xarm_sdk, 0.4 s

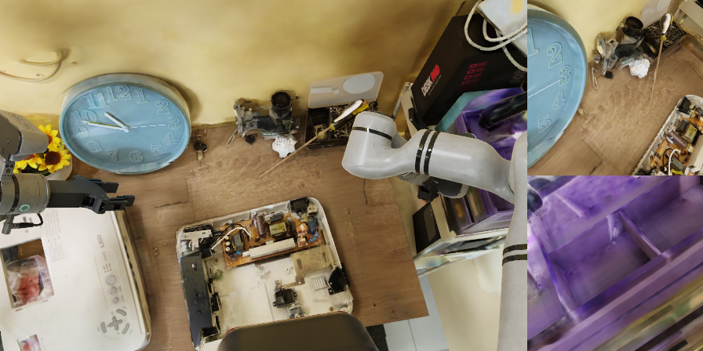R 338 -373 148, -2 -62 -79, -84 44 -32, 17. L 374 221 252, 16 -58 -80, -70 -64 32, 44. Camera 109 12 962, 34 -5 -94, -16 -99 0
right.set_servo_cartesian([338.1, -372.9, 147.8, -157.7, -31.7, -129.7])
right.set_gripper_position(226)
left.set_servo_cartesian([374.5, 220.6, 252.4, 157.9, -30.6, -35.9])
left.set_gripper_position(577)

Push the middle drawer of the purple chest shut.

right.set_servo_cartesian([338.1, -384.2, 148.3, -157.5, -31.9, -129.8])
right.set_gripper_position(233)
left.set_servo_cartesian([374.5, 220.6, 252.4, 157.8, -30.6, -36.0])
left.set_gripper_position(582)
